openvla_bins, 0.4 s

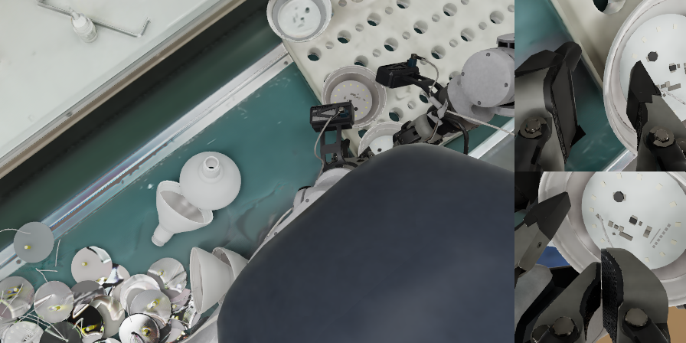R 245 -36 936, -39 39 83, 83 -24 50, 0. L 181 -31 964, 30 -36 88, 93 -9 -35, 25. Camera 1049, 0 -16 -99

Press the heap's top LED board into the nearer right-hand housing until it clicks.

128 128 128 128 128 128 0 128 128 128 128 129 127 0
